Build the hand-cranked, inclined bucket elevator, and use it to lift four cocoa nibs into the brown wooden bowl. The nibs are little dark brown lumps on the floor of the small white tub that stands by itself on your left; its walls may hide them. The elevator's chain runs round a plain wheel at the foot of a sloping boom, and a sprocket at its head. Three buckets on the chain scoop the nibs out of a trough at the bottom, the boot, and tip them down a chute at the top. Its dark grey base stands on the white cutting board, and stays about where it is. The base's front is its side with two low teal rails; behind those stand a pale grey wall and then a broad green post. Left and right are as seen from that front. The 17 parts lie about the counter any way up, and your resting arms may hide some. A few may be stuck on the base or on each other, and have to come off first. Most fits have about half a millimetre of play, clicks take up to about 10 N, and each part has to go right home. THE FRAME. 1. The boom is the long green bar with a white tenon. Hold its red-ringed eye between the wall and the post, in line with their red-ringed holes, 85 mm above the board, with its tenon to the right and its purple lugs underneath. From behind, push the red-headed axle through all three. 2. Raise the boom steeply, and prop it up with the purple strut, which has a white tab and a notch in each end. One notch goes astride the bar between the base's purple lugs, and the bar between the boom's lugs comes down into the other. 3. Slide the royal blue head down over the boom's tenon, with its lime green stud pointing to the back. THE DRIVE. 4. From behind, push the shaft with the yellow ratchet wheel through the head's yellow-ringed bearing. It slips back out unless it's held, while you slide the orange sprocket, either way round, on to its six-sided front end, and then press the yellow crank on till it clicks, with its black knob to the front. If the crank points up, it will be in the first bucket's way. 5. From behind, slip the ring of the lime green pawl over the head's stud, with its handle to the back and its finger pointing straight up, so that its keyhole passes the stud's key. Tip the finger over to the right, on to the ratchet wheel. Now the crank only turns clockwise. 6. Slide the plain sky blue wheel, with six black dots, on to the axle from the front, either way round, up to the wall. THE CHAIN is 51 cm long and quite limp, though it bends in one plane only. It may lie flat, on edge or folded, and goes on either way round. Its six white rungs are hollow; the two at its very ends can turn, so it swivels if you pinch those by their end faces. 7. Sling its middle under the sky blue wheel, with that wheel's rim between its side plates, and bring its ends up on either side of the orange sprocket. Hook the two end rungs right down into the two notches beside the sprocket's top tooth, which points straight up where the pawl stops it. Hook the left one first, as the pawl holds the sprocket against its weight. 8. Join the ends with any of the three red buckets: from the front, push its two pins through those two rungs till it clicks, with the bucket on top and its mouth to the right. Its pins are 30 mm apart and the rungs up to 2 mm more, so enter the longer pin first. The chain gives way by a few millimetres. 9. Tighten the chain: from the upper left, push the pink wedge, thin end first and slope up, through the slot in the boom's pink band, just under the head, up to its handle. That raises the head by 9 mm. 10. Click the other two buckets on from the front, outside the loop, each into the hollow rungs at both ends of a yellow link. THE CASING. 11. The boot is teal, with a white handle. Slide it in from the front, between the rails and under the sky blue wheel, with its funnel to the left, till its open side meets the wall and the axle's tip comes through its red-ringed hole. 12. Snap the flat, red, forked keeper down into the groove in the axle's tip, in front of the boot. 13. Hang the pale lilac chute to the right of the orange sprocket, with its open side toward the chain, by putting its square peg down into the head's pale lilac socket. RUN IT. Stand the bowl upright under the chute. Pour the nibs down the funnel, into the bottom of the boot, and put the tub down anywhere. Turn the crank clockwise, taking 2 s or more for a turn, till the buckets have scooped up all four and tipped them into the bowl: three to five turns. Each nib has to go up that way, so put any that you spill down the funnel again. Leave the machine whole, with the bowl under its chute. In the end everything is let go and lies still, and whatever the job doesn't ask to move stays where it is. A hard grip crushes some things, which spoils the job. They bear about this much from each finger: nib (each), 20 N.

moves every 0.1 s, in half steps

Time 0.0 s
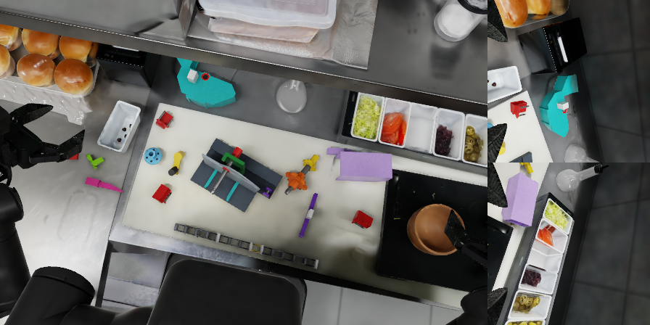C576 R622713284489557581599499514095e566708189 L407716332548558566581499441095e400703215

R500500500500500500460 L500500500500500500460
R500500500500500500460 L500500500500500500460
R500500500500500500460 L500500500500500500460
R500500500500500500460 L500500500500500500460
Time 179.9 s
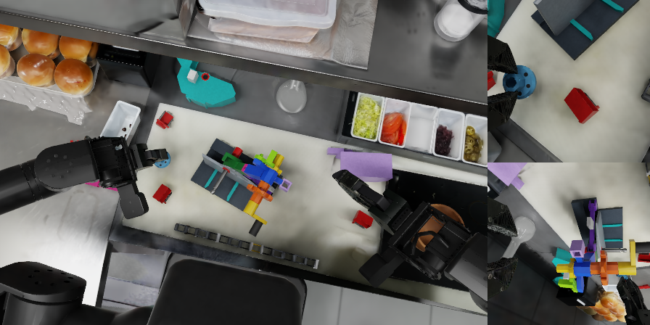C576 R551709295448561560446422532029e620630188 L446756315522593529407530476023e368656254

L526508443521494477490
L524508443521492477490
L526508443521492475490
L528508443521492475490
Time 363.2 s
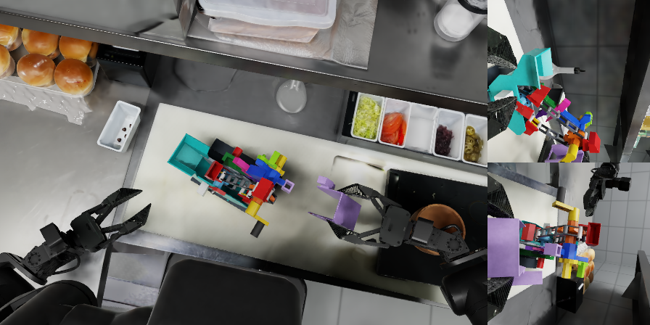C576 R548726282411527537536489593067e615664188 L446733287581514557558496419037e369664206

R490490484503504512490
R490488484503502512490
R488484484503504516490
R484484481504504518490
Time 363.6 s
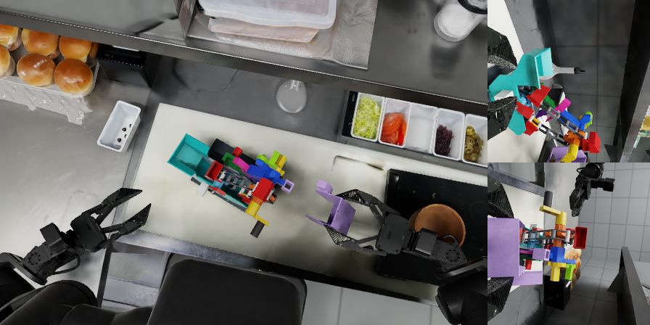C576 R546722279410518540539490592067e614665186 L446733287581514557558496419037e369664206

R484484481504504518490
R489490486503504512490
R489490486503504512490
R484484485503504516490
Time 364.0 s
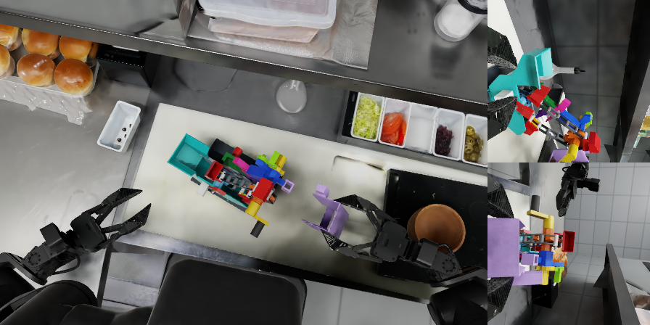C576 R544719276410508543542491590067e612667184 L446733287581514557558496419037e369664206

R482484484504504518490
R482484482504504518490
R487490488503502514490
R485490489503502512490
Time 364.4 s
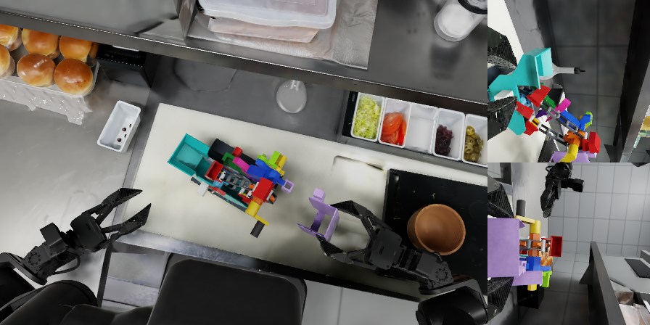C576 R541716273410498544544493589067e610671182 L446733287581514557558496419037e369664206

R482482492505504515490
R477480491506506517490
R475482489504506518490
R484488493503504514490
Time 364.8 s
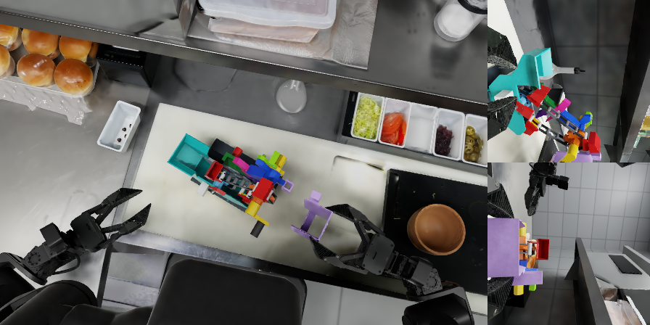C576 R537713272413487547548494588067e607675180 L446733287581514557558496419037e369664206

R482490502503502512490
R477490509502502510490
R474488512502502510490
R476490511504502507490
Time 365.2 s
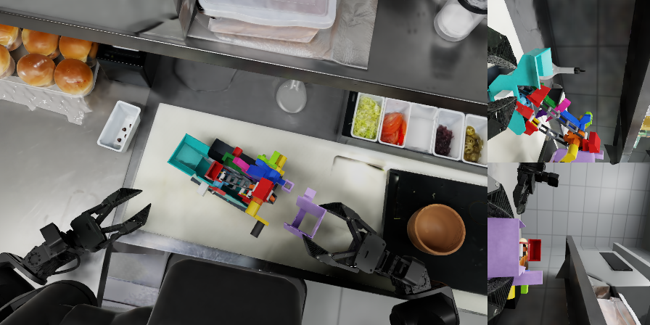C576 R533711273414481547549496587067e604679179 L446733287581514557558496419037e369664206

R477492509504502507490
R481492508502502508490
R483494508501502506490
R484494510501502506490
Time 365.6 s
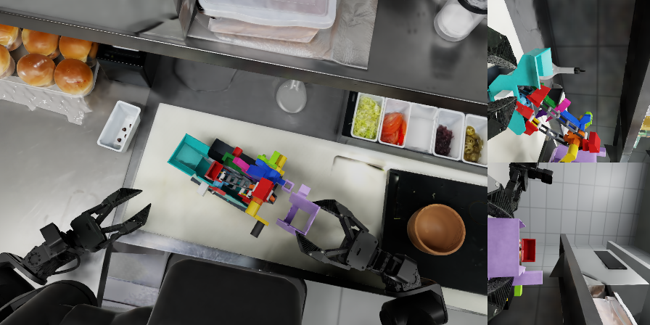C576 R530709275416477548550497586067e601682180 L446733287581514557558496419037e369664206

R485494507
R487498507
R489500507
R489500507500500502490
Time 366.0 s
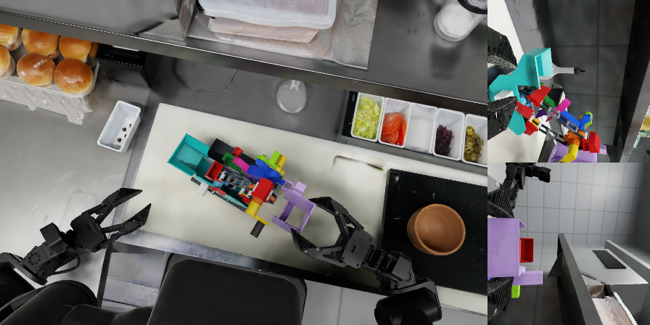C576 R528709276416475548550498586067e600684180 L446733287581514557558496419037e369664206

R491500506
R491502504
R491502504500502502490
R491502506
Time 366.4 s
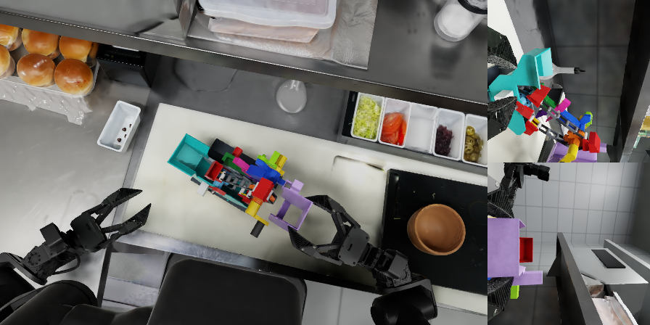C576 R526709277416474549551498586067e599686181 L446733287581514557558496419037e369664206

R491502506
R491502506
R491502506
R491502506500500502490
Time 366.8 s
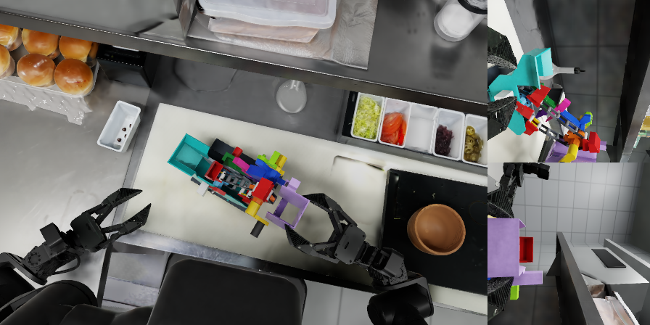C576 R525710278417474549551498586067e598687181 L446733287581514557558496419037e369664206

R491502506
R489502505
R493502504
R497500503
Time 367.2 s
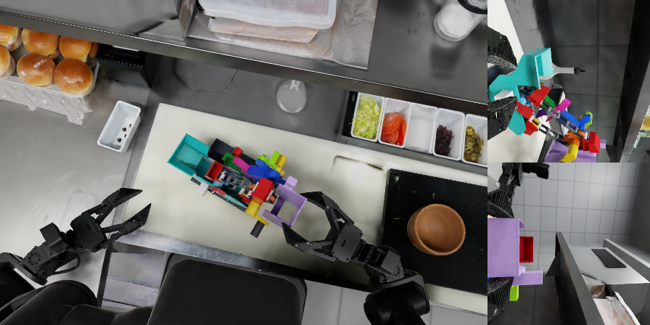C576 R523710279417474549551498586067e597688182 L446733287581514557558496419037e369664206

hold
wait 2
R496502501
R494504501500502502490
R498508502
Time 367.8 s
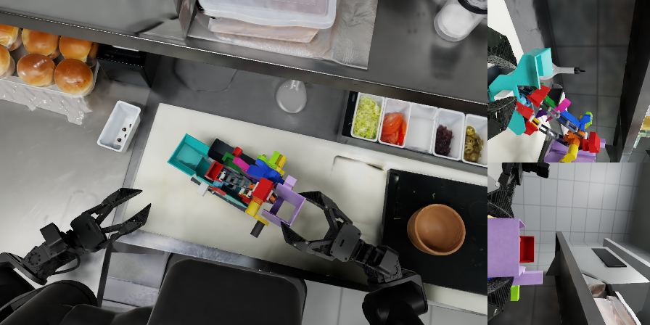C576 R523710280417473549551498586067e596689182 L446733287581514557558496419037e369664206

R501508504
R503508503
R503506503
R500506502
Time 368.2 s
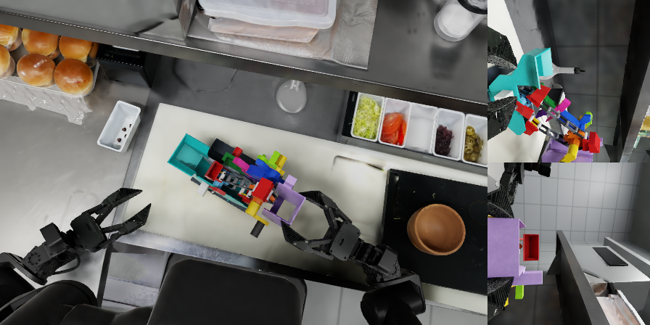C576 R523712280417473549552499586067e595690182 L446733287581514557558496419037e369664206

R500506502
R500508500
R500506500
R500506500
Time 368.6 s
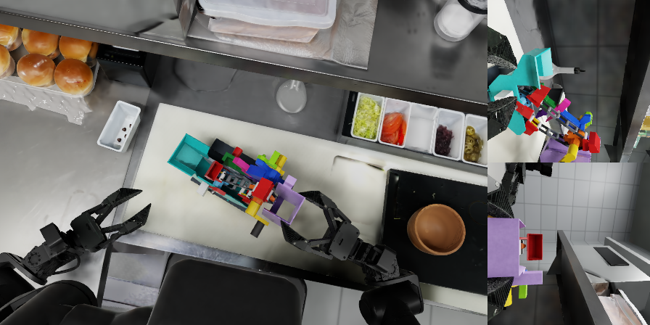C576 R523714280417473549552498586067e594691183 L446733287581514557558496419037e369664206

R500508500
R500510500
R500510500
R498508500
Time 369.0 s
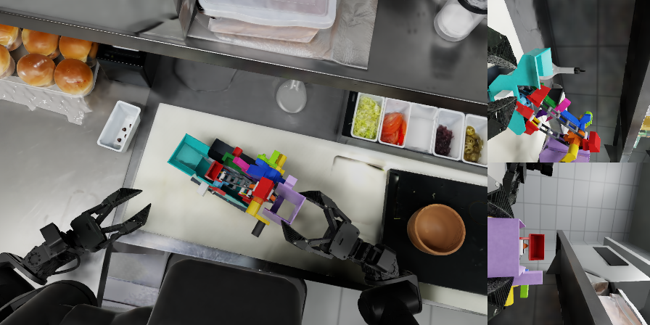C576 R523715281418473549552498585067e593692183 L446733287581514557558496419037e369664206

R498506498
hold
hold
R500506498
R500510498
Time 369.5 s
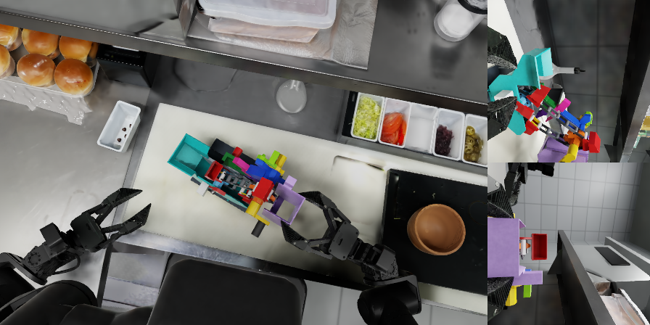C576 R523716280417473550552499586067e592693183 L446733287581514557558496419037e369664206

R500510500
R500508500
R500506500
R500506500
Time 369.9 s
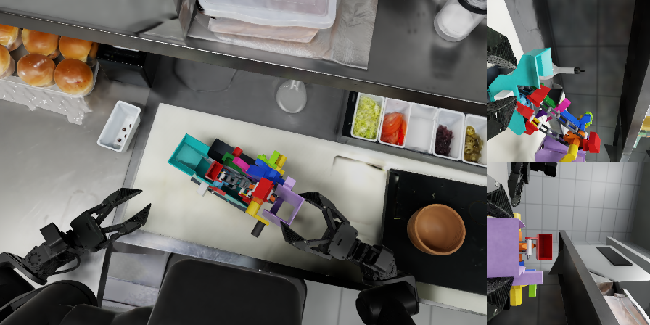C576 R523718280417473549552499586067e591694184 L446733287581514557558496419037e369664206

R500506500
R500508500
R500508500
R500504500
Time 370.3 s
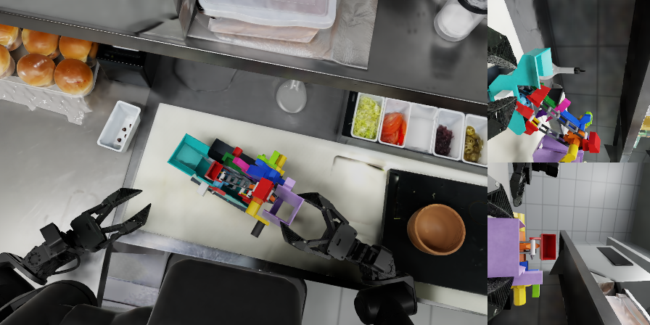C576 R523719280417473549552498586067e590695184 L446733287581514557558496419037e369664206

hold
hold
hold
hold
R500500500498500500514
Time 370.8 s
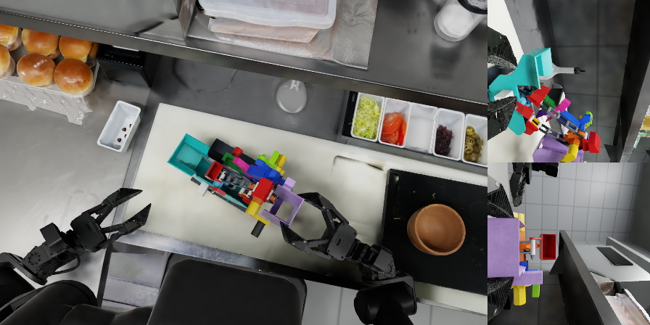C576 R523719280417473549552499586067e590695184 L446733287581514557558496419037e369664206

R500500500498500500512
R500500500500500500510
hold
hold
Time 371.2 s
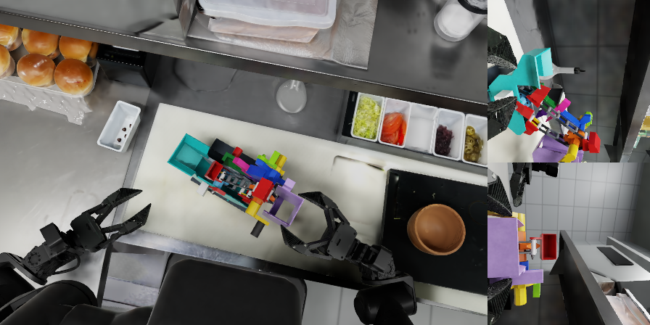C576 R523720280417473549552499586078e590695184 L446733287581514557558496419037e369664206

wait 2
R509502496
R517504492
R520508489
R518508490
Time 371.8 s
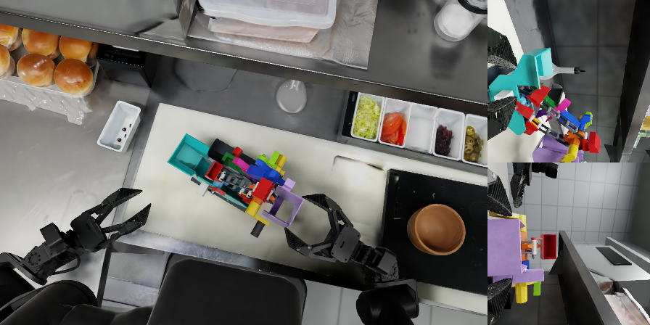C576 R526720279417472549552499586078e590694184 L446733287581514557558496419037e369664206

R517508492
R515506493
R513506493
R513506493
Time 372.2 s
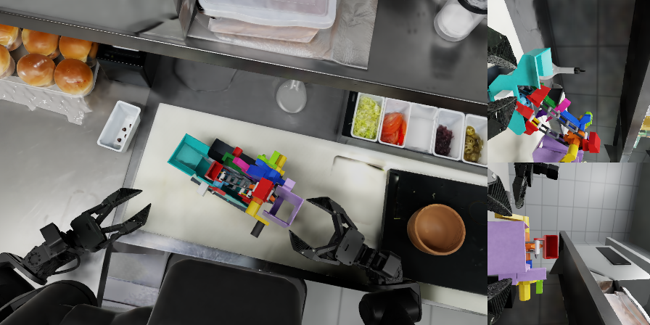C576 R528721277417472549552499586078e591694183 L446733287581514557558496419037e369664206

R513504495
R511504495
R511504495
R509504494
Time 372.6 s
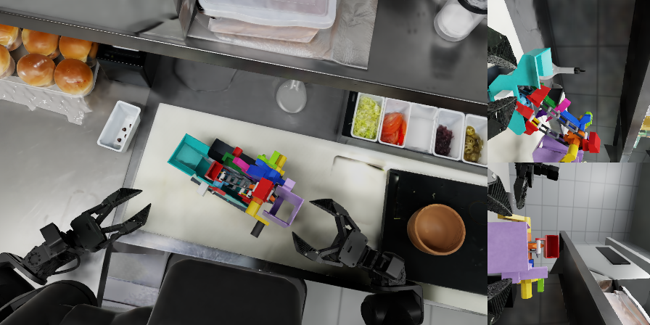C576 R530722277417472549552499586078e591694183 L446733287581514557558496419037e369664206

R509504496
R511504495
R511504495
R511504493
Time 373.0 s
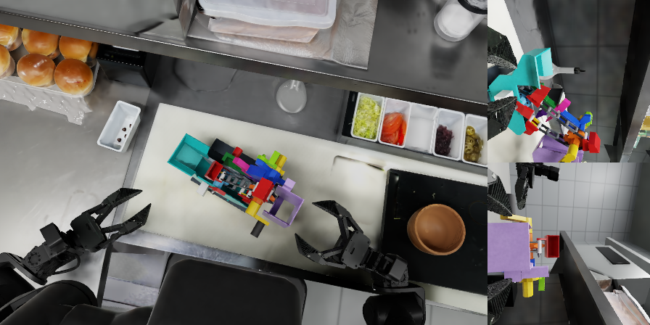C576 R531722276417472549552499586078e591693183 L446733287581514557558496419037e369664206

R509504494
R509504496
R509504496
R511504495
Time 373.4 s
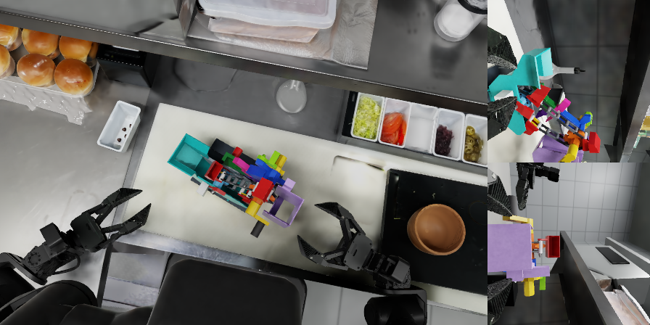C576 R533723275417472549552499586078e591693182 L446733287581514557558496419037e369664206

R507504496500500500460
R504502499500500500460
R502500502500500500460
R500500500500500500469
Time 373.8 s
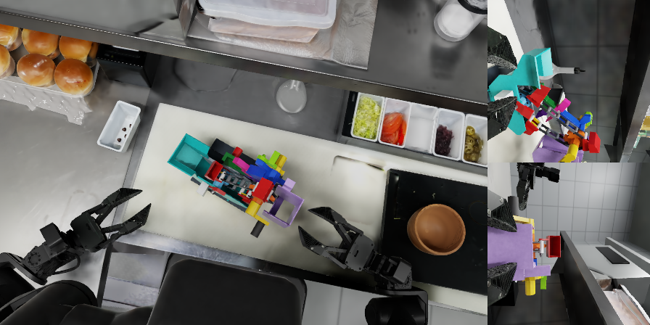C576 R534723274417473549552499586037e591693182 L446733287581514557558496419037e369664206

R500500500500500500483
R500500500500500500491
hold
hold
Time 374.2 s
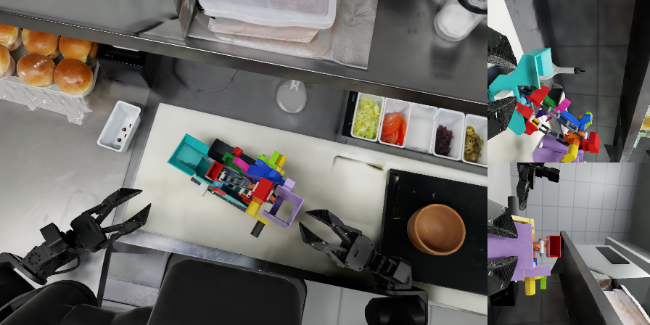C576 R534723274417473549552499586025e592692183 L446733287581514557558496419037e369664206

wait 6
R502500498504492491500e514492509
R510506488515474466500e544472533
R538516479527456435500e580440556
R583528477532448413500e598410564
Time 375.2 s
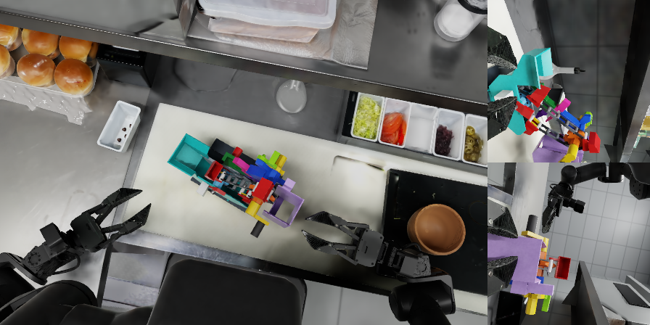C576 R537726270404496527527476593025e601686189 L446733287581514557558496419037e369664206

R625532483529450408500e593392559
R639526488521462418500e575396543
R608512497514478444500e546424523
R551502499507490476500e519466510
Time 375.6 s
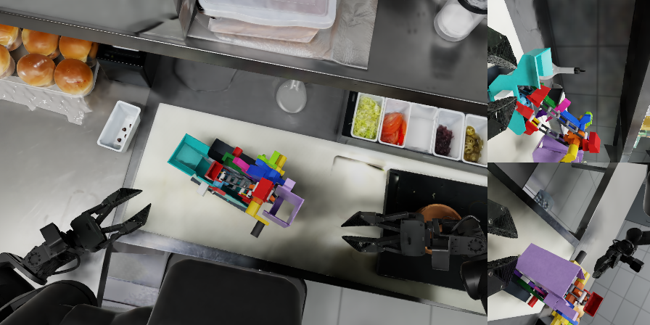C576 R558731267408540507489460591025e614669197 L446733287581514557558496419037e369664206

R512500499501498494500
hold
hold
hold
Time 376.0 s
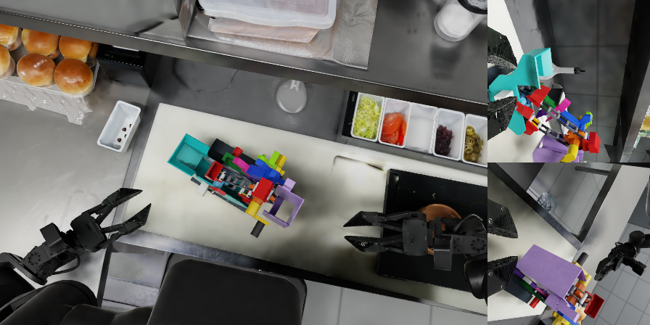C576 R559731267409541506488460591025e614668197 L446733287581514557558496419037e369664206

hold
R516510498501498494500e501498504
R556532494500492473500e508484510
R615552493501488449500e516464517
R677554496501486430500e522446518
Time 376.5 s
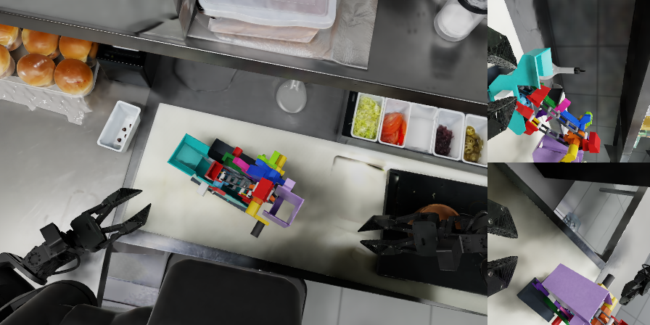C576 R574740264422563500472466590025e616664199 L446733287581514557558496419037e369664206

R725542491497488421500e522438516
R749514488494494419500e521434510
R742488481494500426500e517438502
R702472478495502442500e512450497
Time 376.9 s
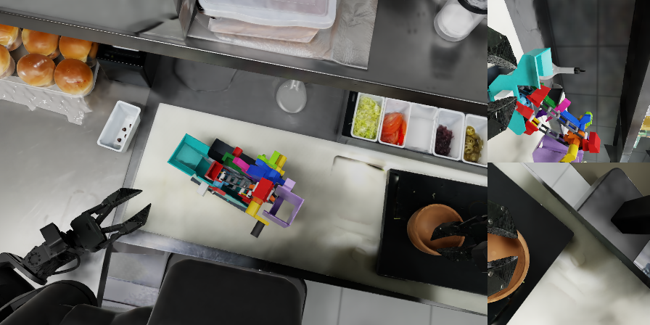C576 R621744260465593492455491589025e620653200 L446733287581514557558496419037e369664206

R630472484496502464500e506468499
R554482494499502486500e502486500
R511494502
hold
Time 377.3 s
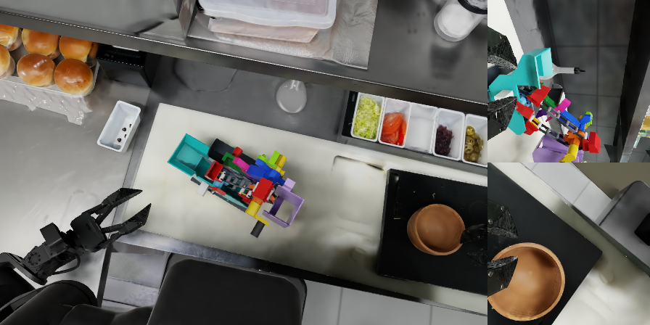C576 R632741258475597492456496590025e620649200 L446733287581514557558496419037e369664206

hold
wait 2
R498512498
R495522497
R491530496502502502500
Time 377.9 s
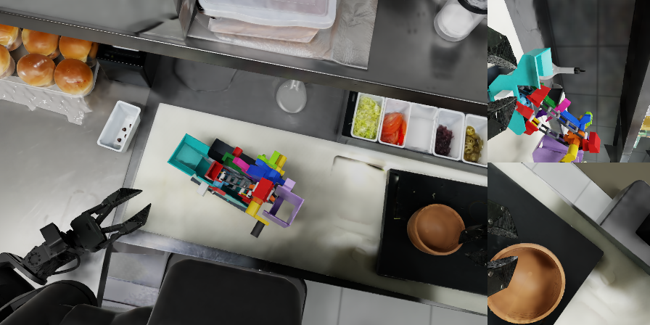C576 R632743258475597493456496590025e620650200 L446733287581514557558496419037e369664206

R490530494
R493530489
R492528493500500502500
R489530496
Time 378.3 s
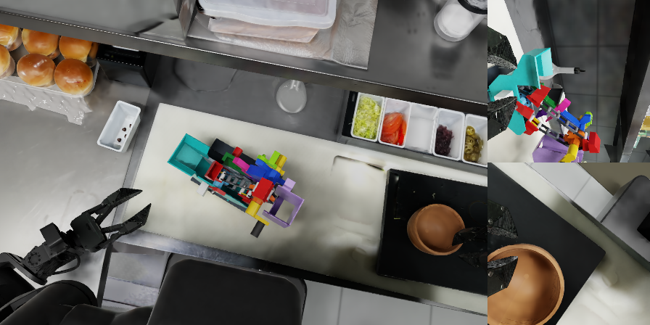C576 R631749257475597494457495590025e620651200 L446733287581514557558496419037e369664206

R489528496
R491526496
R493520497
R494514499
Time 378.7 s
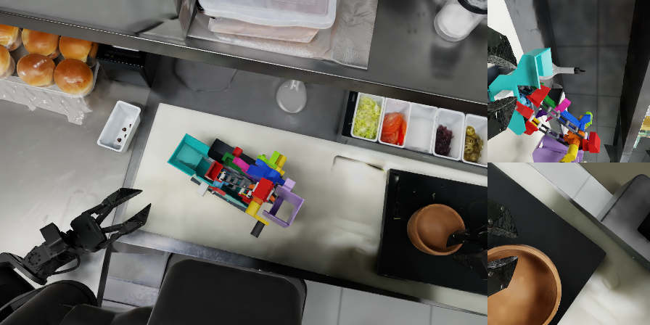C576 R630753257475596493457495590025e620653201 L446733287581514557558496419037e369664206

R496510501
R498508498500500502475
R498504498500500502475
R498502500500500500482
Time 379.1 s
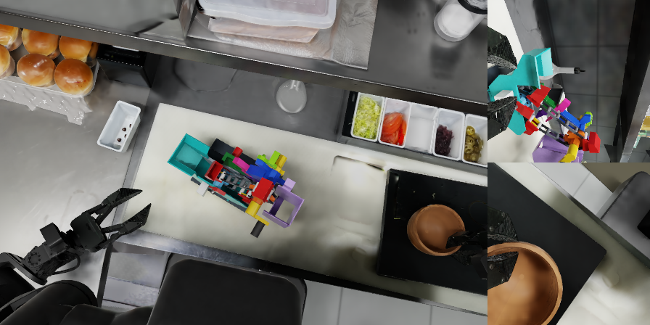C576 R629754257474596495457493590013e619654201 L446733287581514557558496419037e369664206

R499504496498500500488
R499504496498500500487
R497504497498500500487
R497492497
